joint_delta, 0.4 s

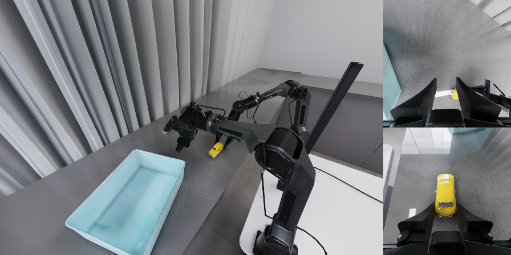R joints 31 111 -74 43 44 -82, 326 15 23, 9 58 -81, 100 -8 5, 42. L joints -8 103 -87 -25 58 -5, 423 183 125, 37 -38 -85, 6 -90 43, 40. Camera 105 584 533, 49 -67 -55, -81 -59 0

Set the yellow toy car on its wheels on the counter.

R458577432616612325495 L443485573488481454501
